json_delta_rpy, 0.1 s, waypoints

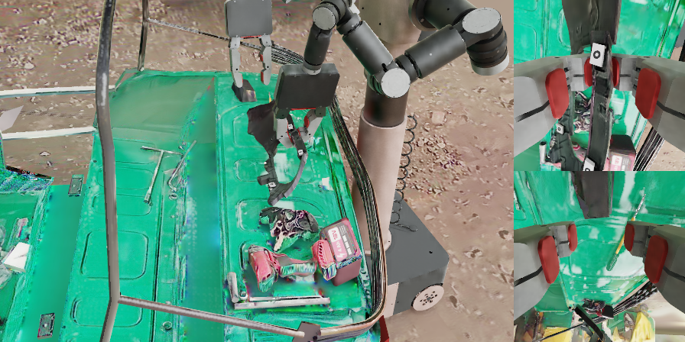R 413 -157 66, 11 43 -90, -99 16 -5, 73. L 471 275 154, 10 -18 -98, -98 16 -13, 8. Camera 1106 1626 1344, -28 -70 -65, -93 37 0

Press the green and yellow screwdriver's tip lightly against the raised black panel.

{"right": {"position": {"x": -9.4, "y": 57.6, "z": -10.0}, "rotation": {"roll": -0.1, "pitch": -0.3, "yaw": 0.0}, "grip": 0.57}, "left": {"position": {"x": -0.7, "y": 0.1, "z": 0.1}, "rotation": {"roll": 0.0, "pitch": 0.0, "yaw": -0.1}}}
